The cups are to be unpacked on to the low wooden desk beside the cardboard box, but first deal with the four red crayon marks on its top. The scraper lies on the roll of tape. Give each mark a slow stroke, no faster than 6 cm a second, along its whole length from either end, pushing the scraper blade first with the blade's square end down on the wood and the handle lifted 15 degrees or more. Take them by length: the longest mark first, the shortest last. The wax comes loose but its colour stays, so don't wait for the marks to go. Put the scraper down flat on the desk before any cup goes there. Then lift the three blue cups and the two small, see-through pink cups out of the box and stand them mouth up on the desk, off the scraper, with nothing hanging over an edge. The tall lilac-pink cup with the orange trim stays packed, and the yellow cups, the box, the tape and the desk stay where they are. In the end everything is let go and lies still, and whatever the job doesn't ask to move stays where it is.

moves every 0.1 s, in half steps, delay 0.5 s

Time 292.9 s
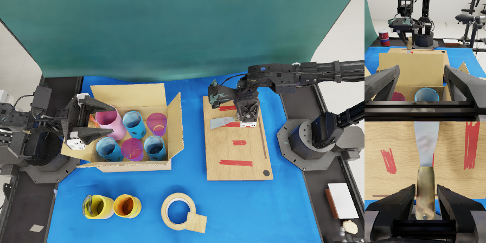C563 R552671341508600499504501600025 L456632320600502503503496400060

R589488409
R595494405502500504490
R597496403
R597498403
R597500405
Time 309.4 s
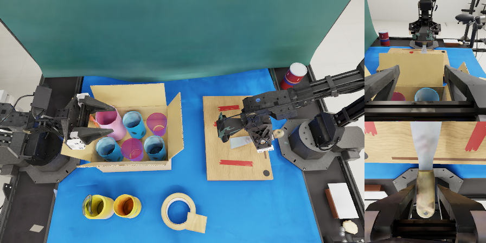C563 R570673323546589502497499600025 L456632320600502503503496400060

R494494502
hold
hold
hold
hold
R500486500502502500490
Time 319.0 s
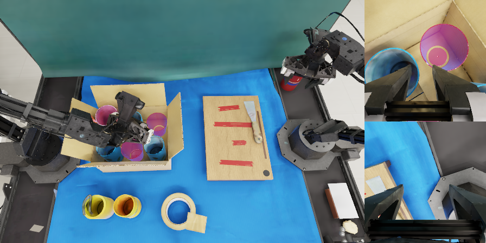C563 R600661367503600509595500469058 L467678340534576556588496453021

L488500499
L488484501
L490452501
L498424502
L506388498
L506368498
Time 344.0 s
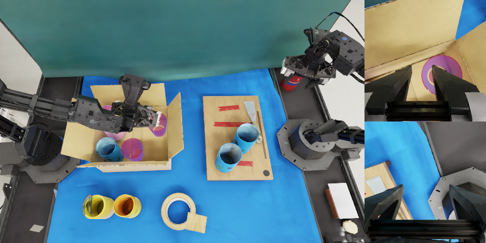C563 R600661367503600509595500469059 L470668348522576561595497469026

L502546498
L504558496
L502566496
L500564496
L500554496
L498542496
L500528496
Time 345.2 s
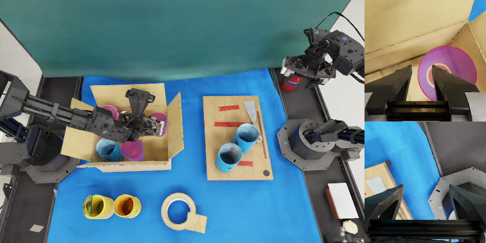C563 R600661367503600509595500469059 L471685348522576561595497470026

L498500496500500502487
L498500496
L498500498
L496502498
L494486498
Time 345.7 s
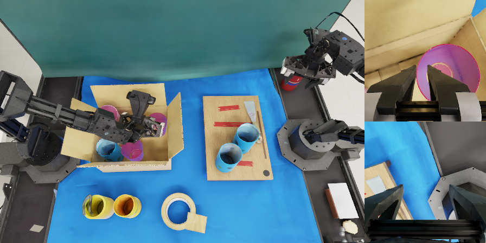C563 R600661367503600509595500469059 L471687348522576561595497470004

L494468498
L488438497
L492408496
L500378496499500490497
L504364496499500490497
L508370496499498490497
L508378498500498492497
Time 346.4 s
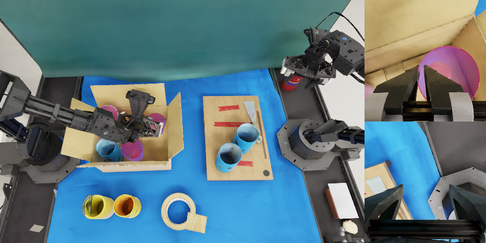C563 R600661367503600509595500469059 L469684348518577561595502470004

L510410497500500492497
L510432497500500492497
L510456499500500492497
L510470499501500490497
L510476499501502490497
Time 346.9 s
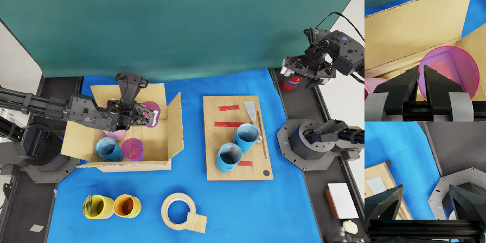C563 R600661367503600509595500469059 L467662347518577561595501470004

L510478499500502492497
L510478499500502492497
L510480501502500492497
L508484500502500494497
L506490500
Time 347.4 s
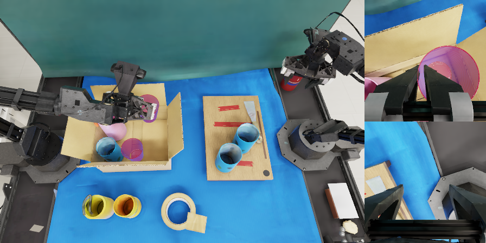C563 R600661367503600509595500469059 L467654347518577561596501471004

L504494500
hold
hold
hold
hold
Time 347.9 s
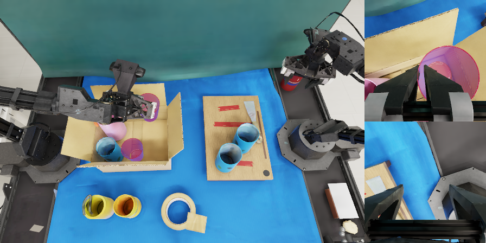C563 R600661367503600509595500469059 L468652347520577561595499470004

hold
L510490501500510500497
L520480503500518500497
L544456504498538500497
L562438507498554500497
L575424512498564498497
L581418512498568496497
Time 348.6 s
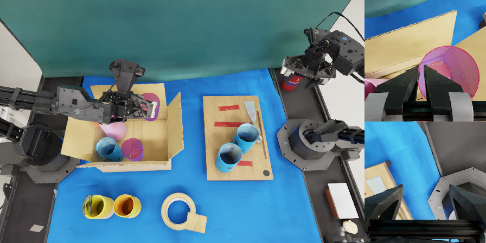C563 R600661367503600509595500469059 L469651347521576561595499469004

L596430511496568496497
L603444514494568496497
L621474515494566498497
L631490515494562498497
L635516513492550498497
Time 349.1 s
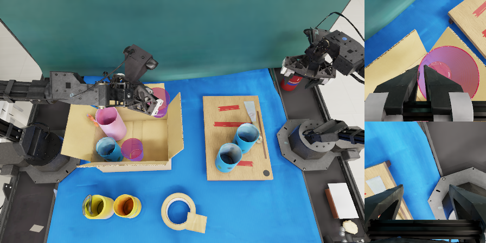C563 R600661367503600509595500469059 L483638347544576547572501431004

L633532513492540496497
L627560513494524496497
L621576515494510496497
L615584516
L613586514
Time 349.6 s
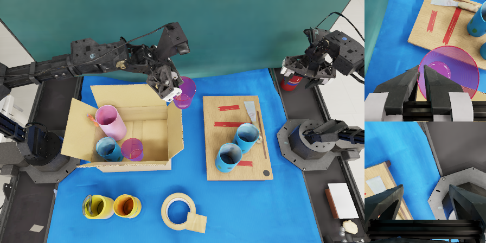C563 R600661367503600509595500469059 L506631349560577521532501405004

L612582510
L610580506
L584574501
L560570499
L536552498
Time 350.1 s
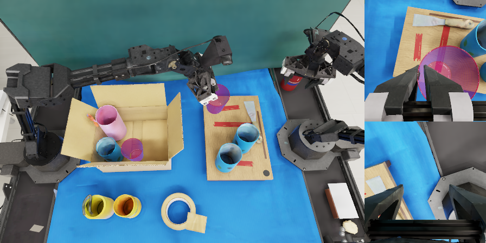C563 R600661367503600509595500469059 L535649353562577511518499402004

L522538499
L512518499
L508512498
L502508496
L500506496
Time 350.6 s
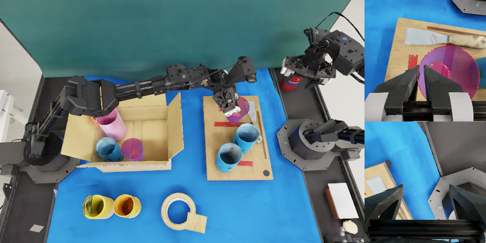C563 R600661367503600509595500469059 L551668354562578510517499402004

hold
hold
L500496496
hold
L500498498
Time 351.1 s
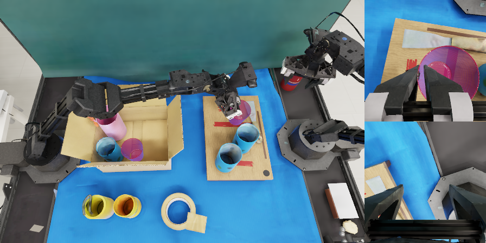C563 R600661367503600509595500469059 L553671354563577511517499402004

L500496498
L500496498
L498496500
L498496502
hold
L498494498
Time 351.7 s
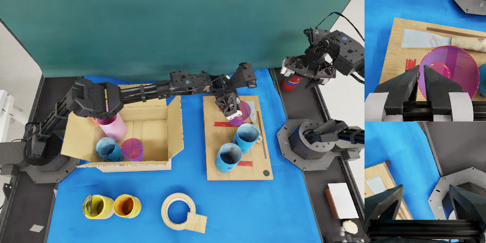C563 R600661367503600509595500469059 L553672354564576510518498402004

L498496500
hold
hold
L500494500
hold
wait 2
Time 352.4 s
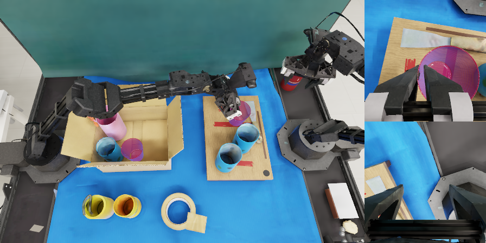C563 R600661367503600509595500469059 L553672354563577510518498402004

hold
L502496500
hold
hold
L500496500
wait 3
L500498500500500500519
L500498502500500500519
L502498500502500500514
hold
hold
L502496500
L502496500
L494480500502518504500
L488462499504536508500
L472446496505552512500
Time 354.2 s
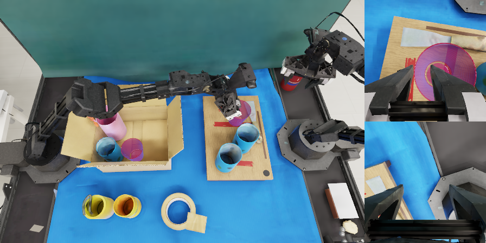C563 R600661367503600509595500469059 L553672354563577510517498402022

L460442508505558514500
L430452500503540512500
L406468489500520508500
L383464470498508504500
L370458461
L364464455
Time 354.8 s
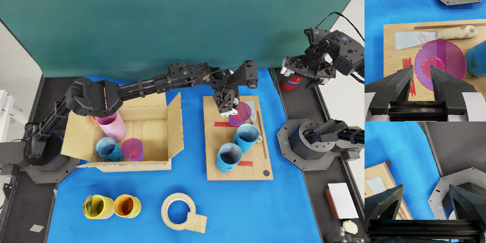C563 R600661367503600509595500469059 L550663350560580498491503400022

L362476454498502504500
L360492452500518508500
L361504450503532510500
L358520452503548516500
L356530454505558522500
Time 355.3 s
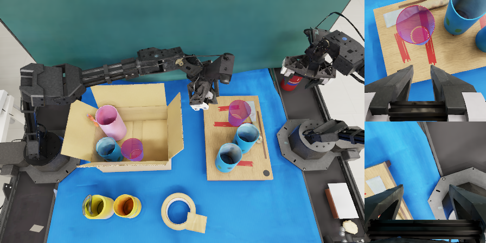C563 R600661367503600509595500469059 L528651345556582491477504403022

L352538460505562524500
L352540460505564526500
L356540458503564526500
L360542458503562526500
L372554463503550524500
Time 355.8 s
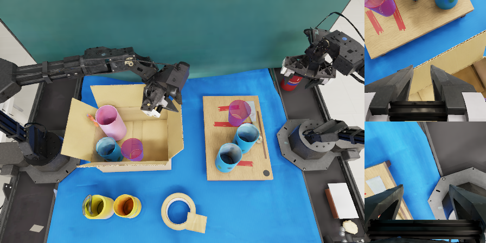C563 R600661367503600509595500469059 L494645333548586480449509414022

L384566468501538522500
L399584470499526518500
L411598471497516516500
L437590479497508514500
L457574484495502512500
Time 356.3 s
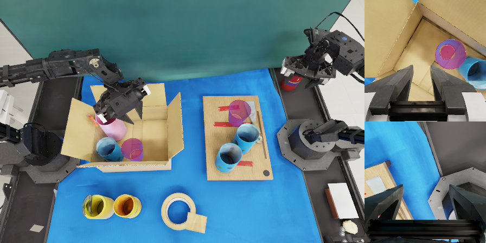C563 R600661367503600509595500469059 L466648324526592471416506446022

L475554489495502512500
L486538493493500512500
L490528493493500512500
L492526494493500510500
L492526494493500510500
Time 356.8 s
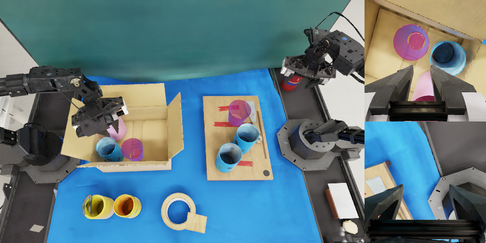C563 R600661367503600509595500469059 L447660319516594471408504460022

L492526494493500512500
L494522496495500510500
L496514498498500506500
L498508498
hold
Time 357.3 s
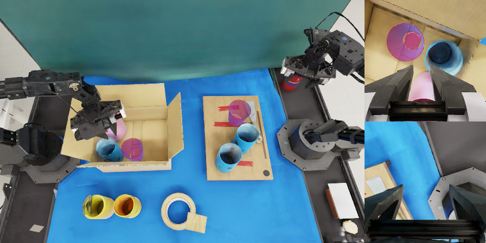C563 R600661367503600509595500469059 L445663318516594470408503461022

hold
hold
hold
L500516498
L498532496
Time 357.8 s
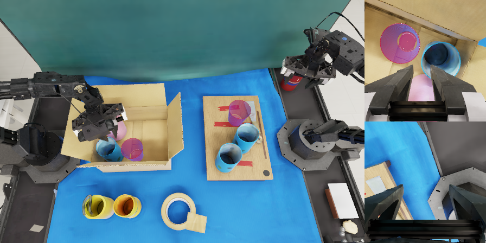C563 R600661367503600509595500469059 L445666318512594468408499461022

L500548496
L500560494
L500556496
L500552498
L500534500
L500522500
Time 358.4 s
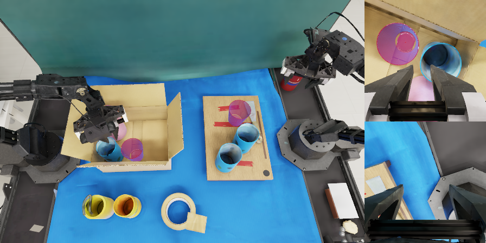C563 R600661367503600509595500469059 L445669317512594468408498460022

L500510500
hold
L500500498500502500478
L500500500500502500478
L500500500500502500491
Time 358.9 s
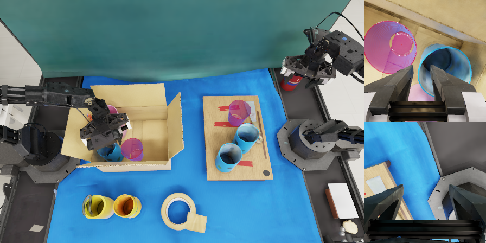C563 R600661367503600509595500469059 L445680317512594468408498460022

hold
hold
hold
L500484498
L500468500
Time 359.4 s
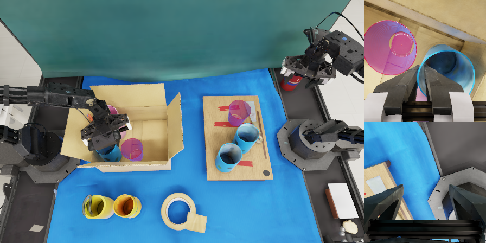C563 R600661367503600509595500469059 L445681317512594468408498461004

L502434502
L506408502
L508384504
L508370504
L508376504
L508386504
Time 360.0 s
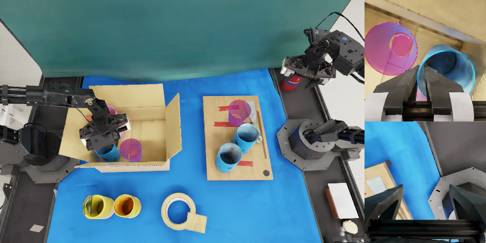C563 R600661367503600509595500469059 L444678317510594467408496462004

L506416504
L506438504
L504464504
L504478504
L504486502
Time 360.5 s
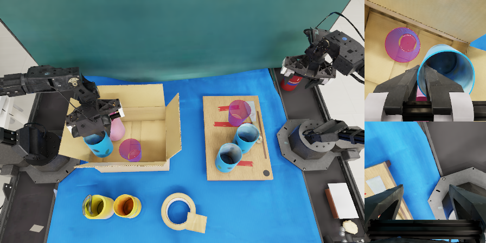C563 R600661367503600509595500469059 L444656317510594467408496461004

L506486504502498494497
L508486504502498494497
L504490502
L502494502
hold
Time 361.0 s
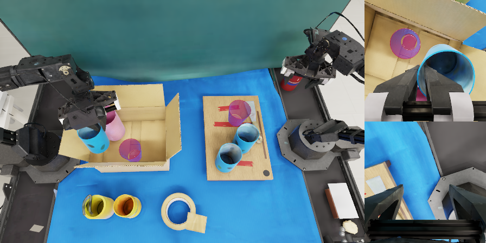C563 R600661367503600509595500469059 L444647317509594467408496462004

hold
hold
hold
L512496503500494500497
L522490505500488500497
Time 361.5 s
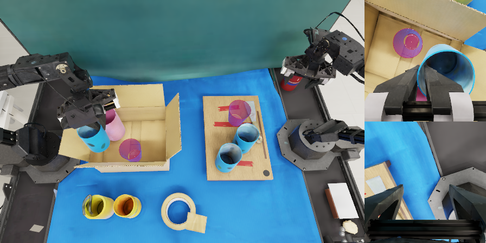C563 R600661367503600509595500469059 L445646317511594468408498461004

L549478513500476500497
L573468518500466500497
L601456522498454500497
L617448524498446500497
L625444527500444500497
L627442527502444500497
L625446529502442500497
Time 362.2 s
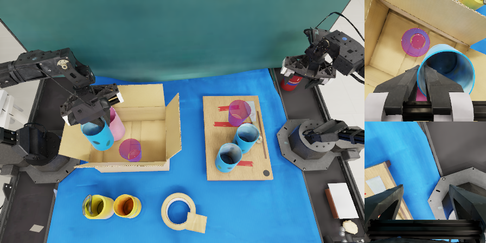C563 R600661367503600509595500469059 L450642319516594470413499451004

L623452529502442498497
L625468529502440498497
L624476531502436498497
L623492529502438498497
L621504529502440500497
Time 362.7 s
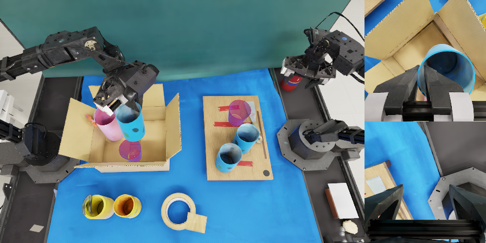C563 R600661367503600509595500469059 L476630325527594479444498417004

L607530526504456500497
L597552523504468498497
L585574523504484496497
L581592520502494496497
L575594518
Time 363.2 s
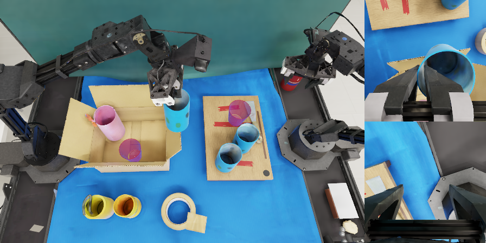C563 R600661367503600509595500469059 L507626334534594496497497400004

L573594522
L557582517
L543572514
L525546513
L512540509
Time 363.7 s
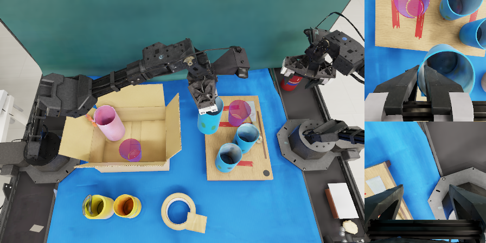C563 R600661367503600509595500469059 L527646338533595501511498401004

L504526506
L500512508
L498502508
L498492508
L498484506
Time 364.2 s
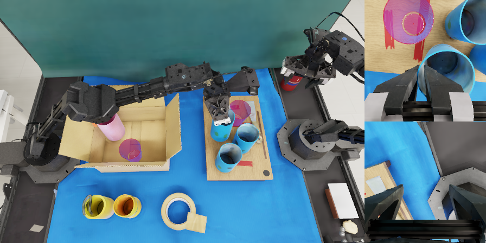C563 R600661367503600509595500469059 L536662340534594501511497401004

L496486506
L496486506
L496484506
L496486506
L498486508
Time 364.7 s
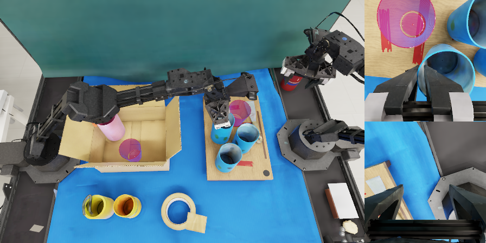C563 R600661367503600509595500469059 L536667340534594501511497401004

L498486506
L500488502
L500488500
L502494500
L500496498
